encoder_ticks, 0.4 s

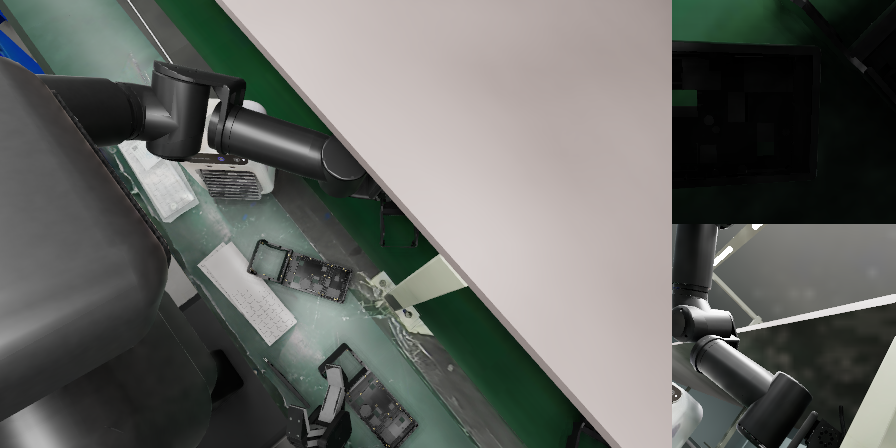R joints 49 -29 9 -98 -67 -5 84, 119 -167 202, 43 77 46, 67 7 -74, 100. L joints -39 11 -67 -74 124 -17 76, 470 8 61, 18 -2 -98, 77 -62 15, 78. Camera 191 -128 841, 17 21 -96, 78 -63 0
2604,1713,2154,935,1281,1989,3007,100,1602,2172,1287,1208,3464,1855,2917,78

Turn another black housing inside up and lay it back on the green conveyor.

2607,1711,2154,930,1280,1992,3002,100,1607,2191,1289,1170,3465,1856,2919,46
